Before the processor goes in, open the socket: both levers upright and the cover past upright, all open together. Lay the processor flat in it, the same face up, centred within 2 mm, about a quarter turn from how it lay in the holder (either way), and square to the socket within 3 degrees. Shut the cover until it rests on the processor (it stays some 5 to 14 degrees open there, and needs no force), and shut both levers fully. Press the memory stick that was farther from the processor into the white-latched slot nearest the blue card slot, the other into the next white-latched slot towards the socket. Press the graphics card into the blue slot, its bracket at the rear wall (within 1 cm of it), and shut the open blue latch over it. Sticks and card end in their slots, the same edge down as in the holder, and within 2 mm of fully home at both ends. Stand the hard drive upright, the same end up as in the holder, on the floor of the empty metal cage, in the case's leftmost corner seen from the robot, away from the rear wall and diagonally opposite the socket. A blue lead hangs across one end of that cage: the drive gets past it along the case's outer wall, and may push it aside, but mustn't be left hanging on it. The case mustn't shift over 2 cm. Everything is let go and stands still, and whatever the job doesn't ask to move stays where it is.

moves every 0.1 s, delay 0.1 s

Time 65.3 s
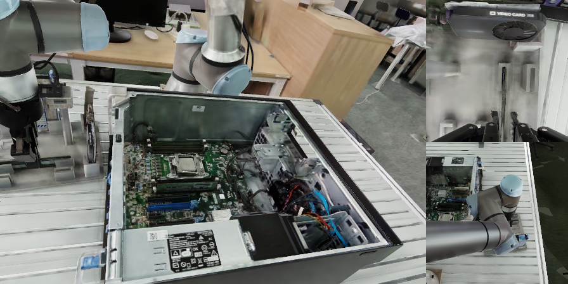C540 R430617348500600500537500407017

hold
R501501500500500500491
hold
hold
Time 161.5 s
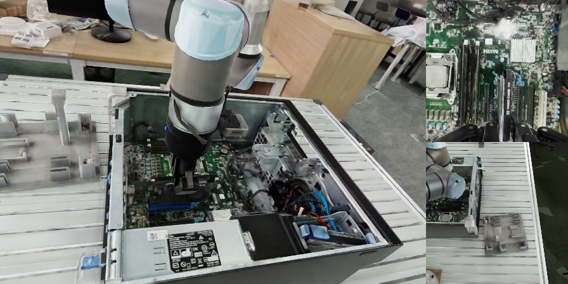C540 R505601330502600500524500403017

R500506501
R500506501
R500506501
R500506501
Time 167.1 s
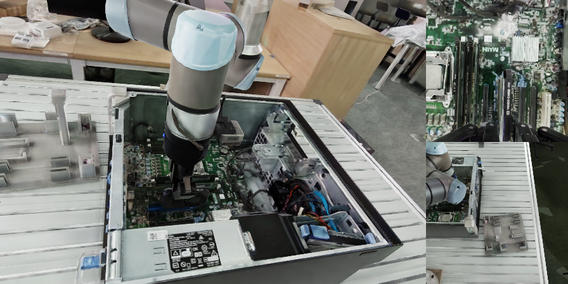C540 R505606331502600498525497403017

R501502499
R501502500
R501502499
hold
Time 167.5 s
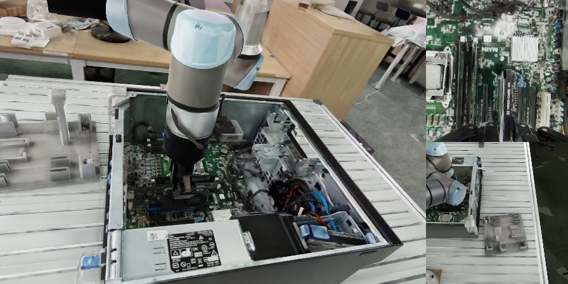C540 R505606331503600496524496403017

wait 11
R501502500
hold
R500502501
R500502501
R500502501
R500502501
R500502501
R500502501
R501502501
R501502501
hold
hold
hold
hold
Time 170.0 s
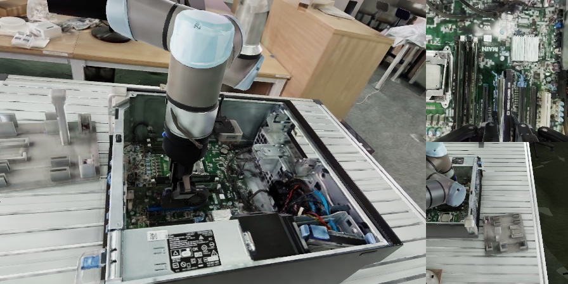C540 R505606331503600496525495403017

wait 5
R501502501
R501502501499500500490
R501502501
R501502501
R501502501
R501502501
R501502501
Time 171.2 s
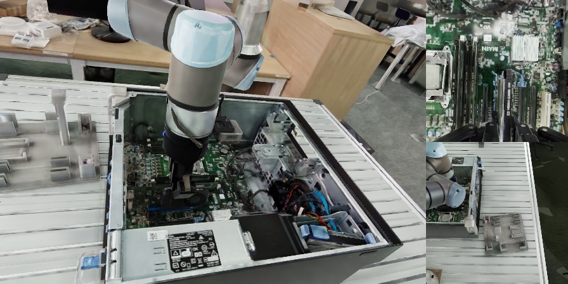C540 R505606331503600495524494403017

R501502501
R501502501
R501502501
R501502501
R501502501
R501501501
R501501501
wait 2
R501501501
R501501501501500499515
R501501501501500499515
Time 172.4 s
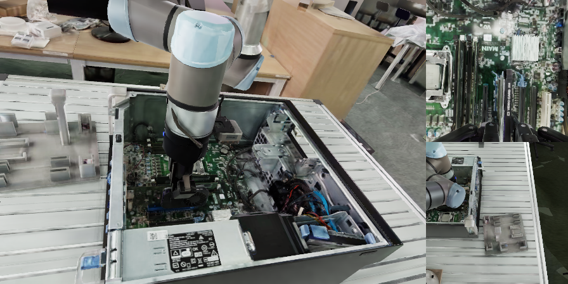C540 R505606331502600495524494403017

R501501501501500499515
R501501501500500500515
R501501500500500500515
hold
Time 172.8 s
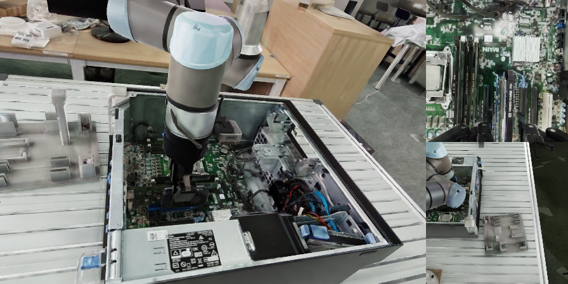C540 R505607331503600495524495403031

hold
hold
hold
hold
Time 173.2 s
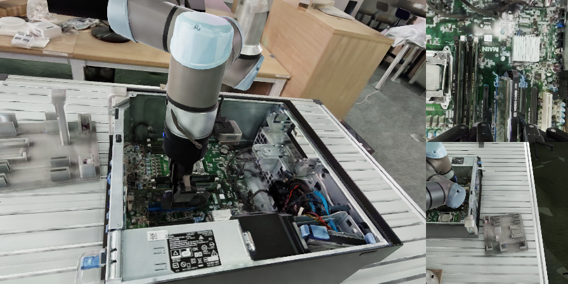C540 R505607331503600495524495403032

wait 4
R500492500
R500485500
R499469500
R499454500
R491435498501500496500
R482419496502500493500
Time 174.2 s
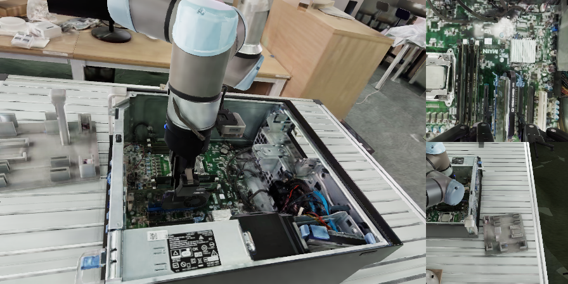C540 R505601331503600495524495403032

R463417491505499485467
R446419487507499478467
R427436483510499471467
R414452479511500465490
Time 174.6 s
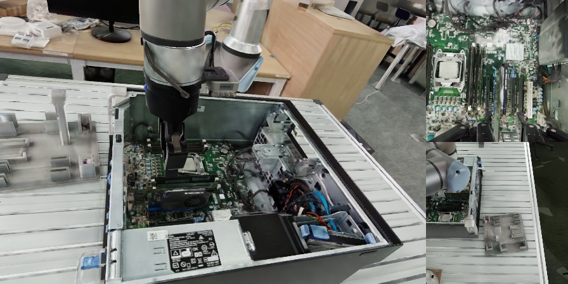C540 R498582329513599499524496403028

R412474479512500462476
R414491479512500461490
R435512484510500466500
R455529489508500472500
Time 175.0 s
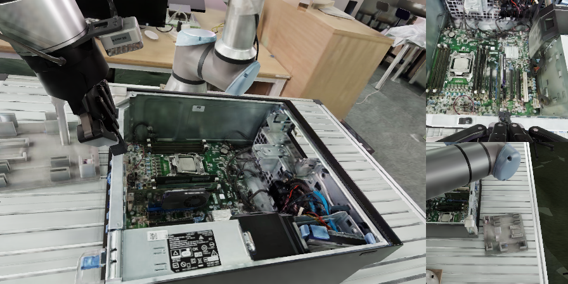C540 R478574324542590509524499403000

R478536495506500481500
R495537499504500488500
R502528501502500493500
R503518501501500496500
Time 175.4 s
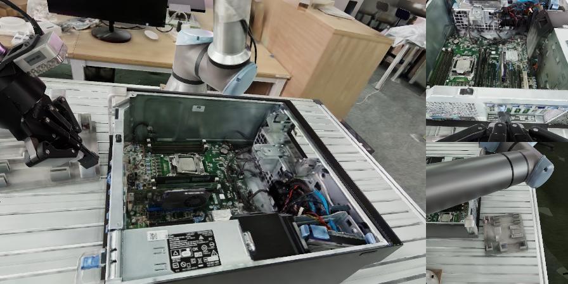C540 R470582322558581514524500403000

R503511501
R501506501
R500503501
hold
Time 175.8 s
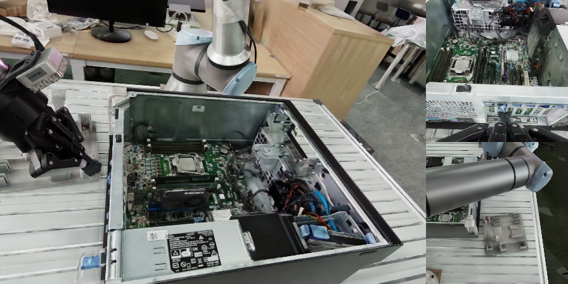C540 R471585322560579515524500403000

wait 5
R503504500
R506509501
R507511501
R507511501
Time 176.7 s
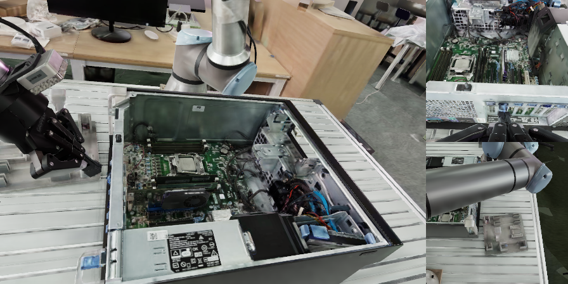C540 R471586323560579514524500403000

R506511501
R505511500
R505510501
R506509501
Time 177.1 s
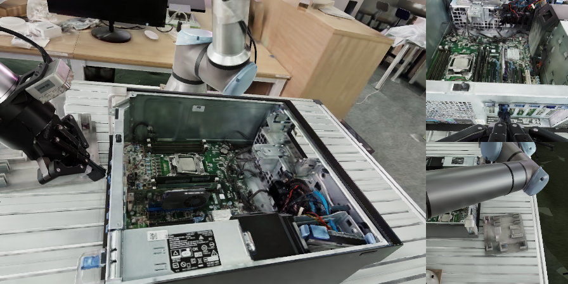C540 R473589323560579514524500403000

R506506501
R507504501
R506502501
R506501501
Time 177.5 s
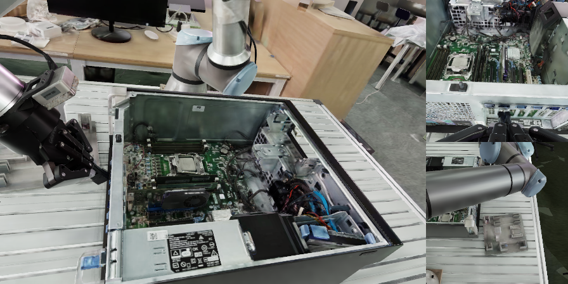C540 R474591323560579515524500403000

R504500500
R503499500
R502499500
R501499500
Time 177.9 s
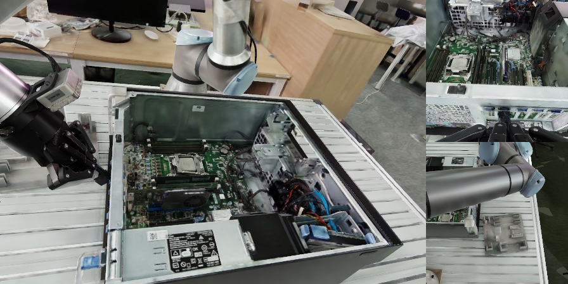C540 R475591323560579515524500403000

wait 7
R496496499
R491493497
R485480496500500500540
R478468494500500500540
R475457494500501500540
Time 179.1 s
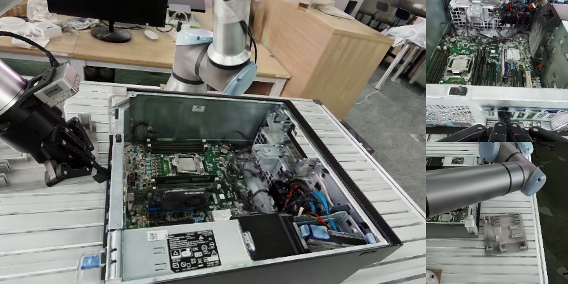C540 R474589323560579515524500403000

R474448494500501500540
R477452495500500500540
R481458496500500500540
R486471497500500500540
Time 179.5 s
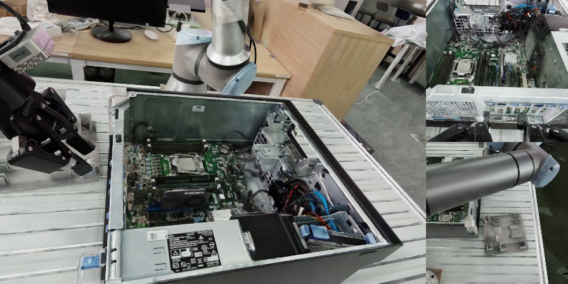C540 R468578322560579515524500403038

R491482498500500500540
R494490499500500500540
R496495499500500500531
R497498500500500500517
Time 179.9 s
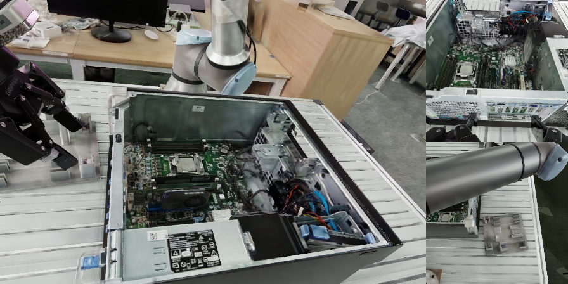C540 R466573321560579515524500403074

R497499500500500500508
R497500500500500500505
R498500500
R498500500
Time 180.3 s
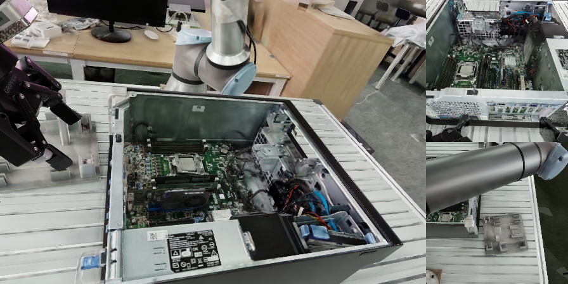C540 R466572321560579515524500403087

R498501500
R498501500
R498501500
R498501500
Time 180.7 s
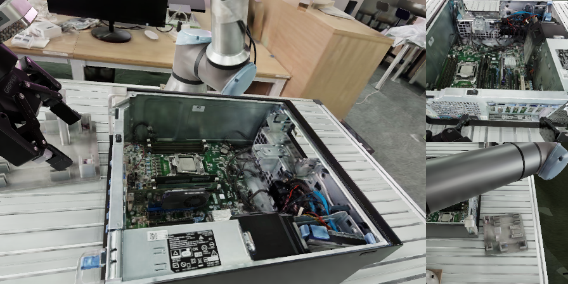C540 R466572321560579515524500403087

R498501500
R498501499
R498501499
hold
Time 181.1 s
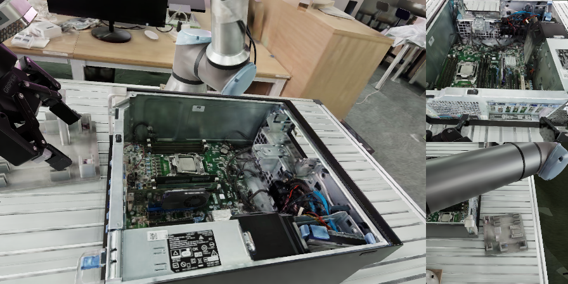C540 R466572321560579515524500403087

hold
hold
hold
hold
